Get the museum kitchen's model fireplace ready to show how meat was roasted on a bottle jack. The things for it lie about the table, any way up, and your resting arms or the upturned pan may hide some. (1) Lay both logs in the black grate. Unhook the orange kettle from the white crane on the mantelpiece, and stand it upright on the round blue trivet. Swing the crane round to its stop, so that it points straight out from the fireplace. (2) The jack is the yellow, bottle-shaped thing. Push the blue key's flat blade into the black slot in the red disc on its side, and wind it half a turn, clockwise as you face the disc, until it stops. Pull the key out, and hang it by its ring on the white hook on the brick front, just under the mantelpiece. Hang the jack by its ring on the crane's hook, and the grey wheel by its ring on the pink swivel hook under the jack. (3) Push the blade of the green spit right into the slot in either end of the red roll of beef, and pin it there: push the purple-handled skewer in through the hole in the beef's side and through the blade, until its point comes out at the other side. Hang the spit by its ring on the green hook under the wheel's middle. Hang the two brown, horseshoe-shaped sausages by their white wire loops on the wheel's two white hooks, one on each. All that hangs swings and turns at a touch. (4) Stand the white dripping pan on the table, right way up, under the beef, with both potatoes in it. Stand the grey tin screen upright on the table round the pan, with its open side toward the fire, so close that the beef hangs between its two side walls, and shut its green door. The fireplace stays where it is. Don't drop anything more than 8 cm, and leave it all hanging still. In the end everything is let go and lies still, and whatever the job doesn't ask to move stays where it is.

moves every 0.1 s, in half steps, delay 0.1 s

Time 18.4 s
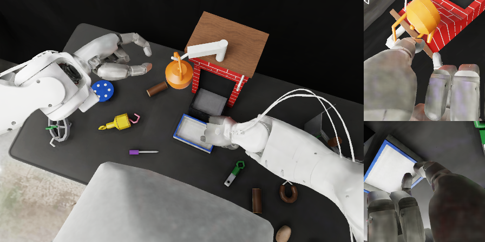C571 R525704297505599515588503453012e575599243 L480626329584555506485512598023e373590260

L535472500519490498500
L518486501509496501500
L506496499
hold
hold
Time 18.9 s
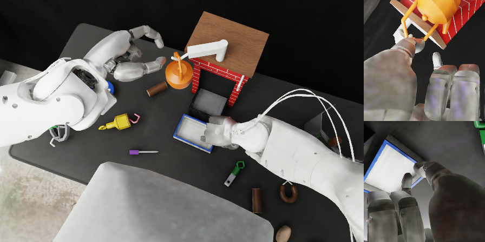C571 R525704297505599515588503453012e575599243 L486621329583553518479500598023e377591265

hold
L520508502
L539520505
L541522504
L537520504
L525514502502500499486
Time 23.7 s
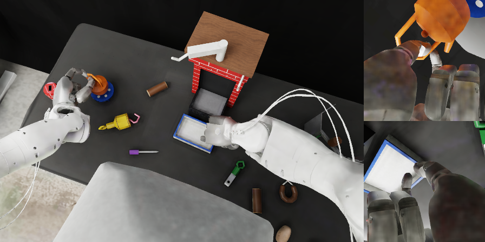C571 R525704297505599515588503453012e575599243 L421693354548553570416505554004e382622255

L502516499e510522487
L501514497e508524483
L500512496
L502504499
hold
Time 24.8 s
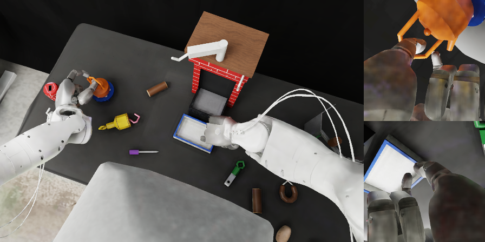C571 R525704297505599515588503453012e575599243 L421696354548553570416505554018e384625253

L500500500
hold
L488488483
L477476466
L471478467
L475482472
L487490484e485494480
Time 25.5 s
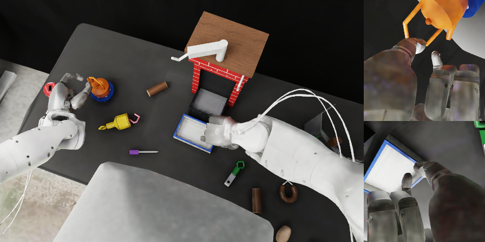C571 R525704297505599515588503453012e575599243 L417692348548553570416506554019e379621250

L494496496e496504486
L500504496
hold
hold
L521482498498508496500
L540466496499518492500
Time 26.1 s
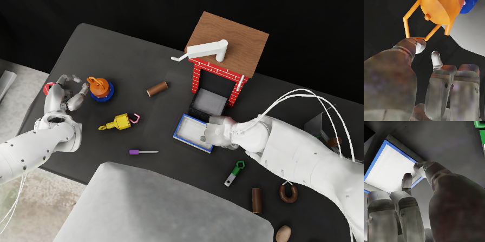C571 R525704297505599515588503453012e575599243 L417690346549553569417506555019e376620248

L561442495497528488500
L583426490494536487500
L589416490496540485500
L589414490496542485500
L592414491496542485493
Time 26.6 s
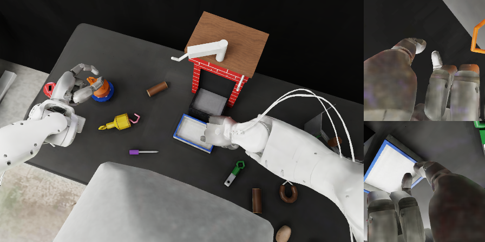C571 R525704297505599515588503453012e575599243 L437673344574548547439518577019e372612249

L592414491495540483493
L594414490495542483492
L595414492497542482495
L596414491497542482500
L596414491495542483500
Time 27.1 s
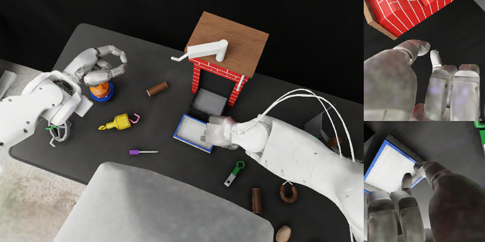C571 R525704297505599515588503453012e575599243 L462650342593536511477529593007e374609254

L596412491495542483494
L596412491495540483494
L596414489495540483500
L596414489495540483500
L583428490496534486500
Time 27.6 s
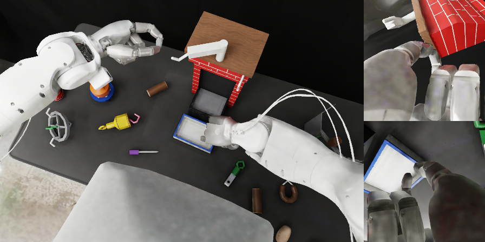C571 R525704297505599515588503452012e575599243 L485630340595522476515534593000e384613264

L570438492497530488500
L550454494498522490500
L535468496499514494500
L517486499498508496500
L506494499
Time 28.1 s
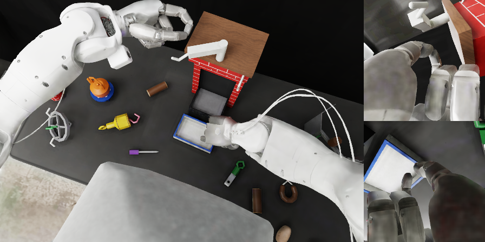C571 R525704297505599515588503452012e575599243 L502616339587512453541534585000e399614275

hold
hold
hold
L504500483
L505500467
L503502462501496502500
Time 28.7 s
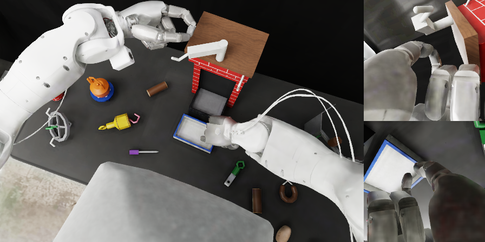C571 R525704297505599515588503452012e575599243 L503615336587511452542534584000e398615274

L502502460501492502500
L502502460500488500500
L503504462500486500500
L509504461498486501500
L515502463498486501500
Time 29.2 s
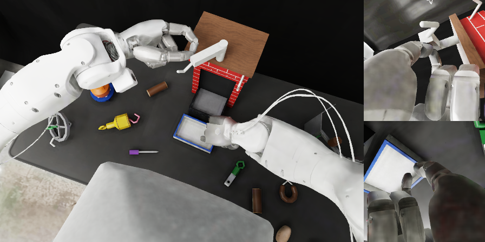C571 R525704297505599515588503452012e575599243 L505615325591512460534534588000e391616269

L515502470500488500500
L516502476500490500500
L515502485500492500500
L514502487500494500500
L512502488
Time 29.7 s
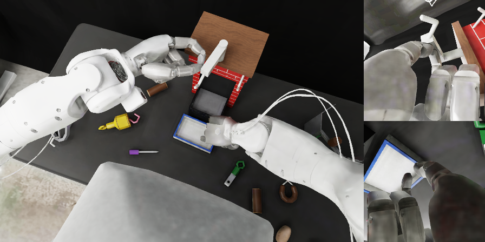C571 R525704297505599515588503452012e575599243 L509615318594512469526534591000e389617266

L513502490500496500500
L493500505
L474500520
L471502523
L476502519
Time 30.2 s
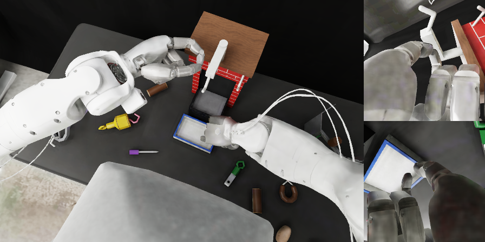C571 R525704297505599515588503452012e575599243 L508615319595511471523534591000e388617266

L487500510
L494500502
hold
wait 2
R489500481501512506500
R479500461501526513500
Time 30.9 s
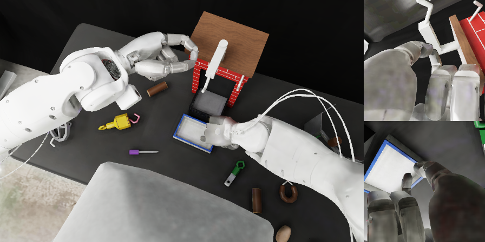C571 R524704296504599515587504451012e576599241 L505616321595512471523534591000e387616265

R488502442502544521500
R497502432503556527500
R510502432502560530500
R519502437504560531500
R528504438504562531509
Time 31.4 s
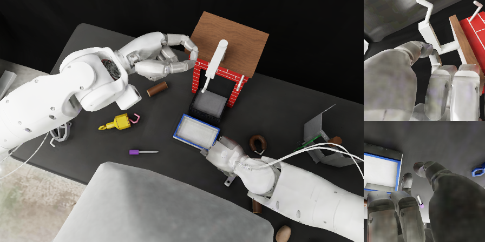C571 R522704282489597520553522418012e588603227 L505616321595512471523534591000e387616265

R533504440502562530509
R537504445502562530514
R541504448503562532510
R546504450504560531513
R550504450504562531510e505570330
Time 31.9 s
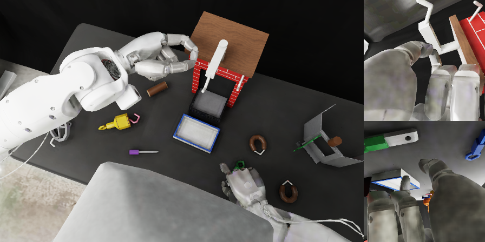C571 R530703269476591534492533406031e596611206 L505616321595512471523534591000e387616265

R560510442500564530510
R563508438501566532506e461552329
R572508434502574534500e440546325
R580510428501578537500e422540329
R586512422501584539500e407530335
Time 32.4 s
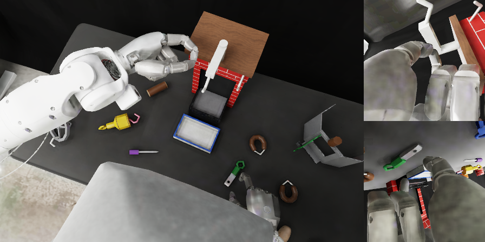C571 R539702262474584548446529421042e592624174 L505616321595512471523534591000e387616265

R590514416500586539500e399520352
R573514423499572533500e411510388
R540510446499550524500
R521502473503532516500
R514502483502520510500
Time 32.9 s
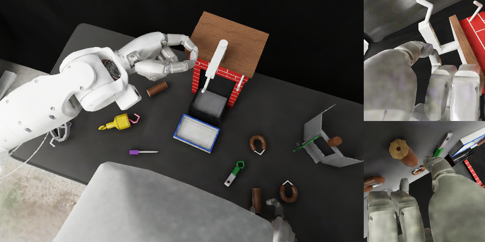C571 R558703248485576563405506471042e572630145 L505616321595512471523534591000e387616265

R506500493500510504500e470506480
Re477506486
hold
hold
hold
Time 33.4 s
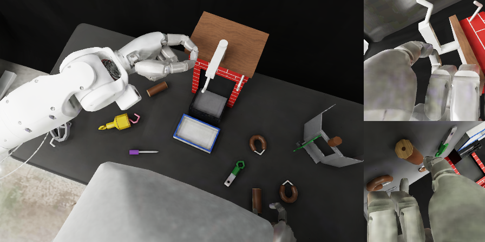C571 R559703246487575565403503478042e566631142 L505616321595512471523534591000e387616265

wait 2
R498514512
R496528521
R494530527e450540506
R494528527e441540504
R495524519
R496518517
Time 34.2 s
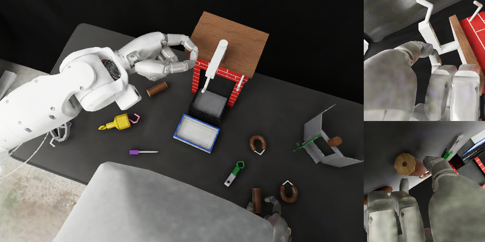C571 R558710251487575564403503477042e558638143 L505616321595512471523534591000e387616265

R498512510500502500486e459518500
R499506507500502500486e451514493
R498504501499500503467
R500502500500500500473
R500502500500500500478
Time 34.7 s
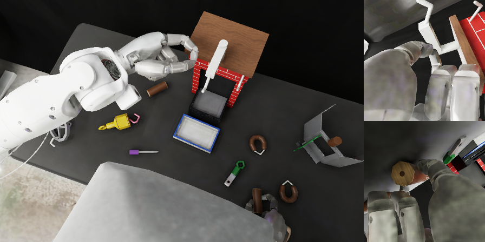C571 R557712254487575565403502478026e552642144 L505616321595512471523534591000e387616265

R500500500500500500478
R499500498500500500478
R499480498
R500460500
R502460499e478490479
R502466499e465494478
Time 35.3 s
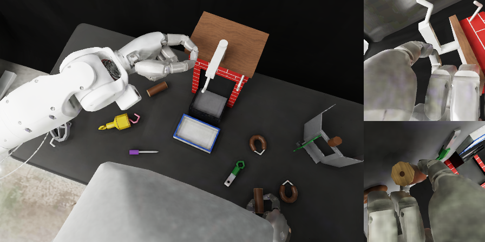C571 R558707254487575565403503478026e552640142 L505616321595512471523534591000e387616265

R497482499
R499496498
hold
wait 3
R495488509504502515490
R490478517509502531490
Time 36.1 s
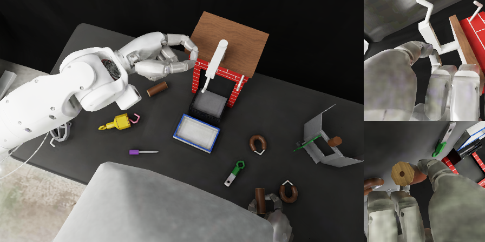C571 R557703254486574565402500478026e548639140 L505616321595512471523534591000e387616265

R485470526513502546490
R481464532515504561490e489504500
R481460532510504568490e491508504
R483458531504502570490
R484458533497498569490
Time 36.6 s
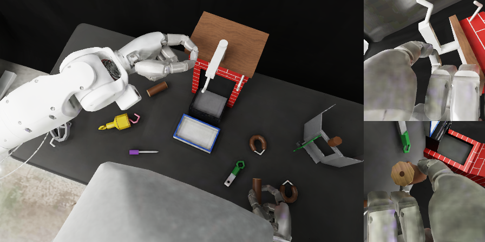C571 R555695260458554572412458480026e548640140 L505616321595511471523534591000e387616265

R483460536490494568490
R481466541485490565490
R480470545480486565490e585508561
R473476559471484558490e683456596
R472482571461480552490
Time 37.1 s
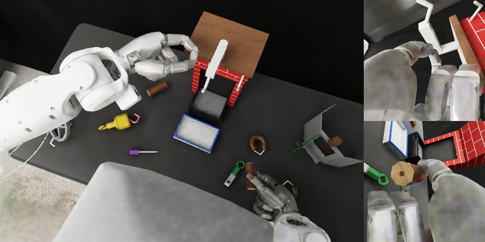C571 R550686273425520563464408486026e561642154 L505616321595511471523534591000e387616265

R461490593453480533490e676402697
R451492615450484519490e622388739
R445498635451494497490e574384758
R446502654450504480490e527374776
R448508673458514457490e479388770
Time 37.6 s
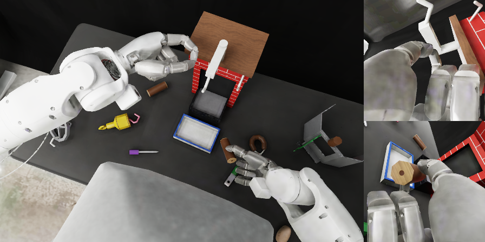C571 R534686293413516547488401512026e589627193 L505616321595511471523534591000e387616265

R448510683469522437490e432400758
R448506679493530427490e394430715
R442496644517528438490e376480636
R457512588525520457490
R472512562533514464490
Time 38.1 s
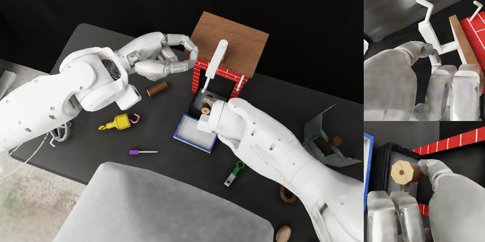C571 R521689331444555562450418528026e571614240 L505616321595511471523534591000e387616265

R489514535525510476490
R499504533526508480490e455476532
R498502516513502490490
R498500501
hold
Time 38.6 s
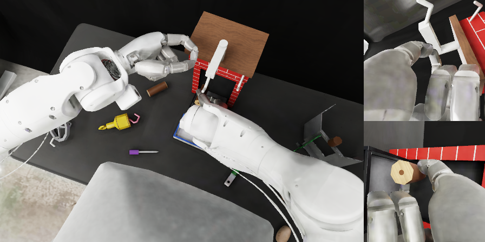C571 R518691338457550575439423517026e559612248 L505616321595511471523534591000e387616265

hold
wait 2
R506514504
R509528507502502499490
R503528503
R501520502
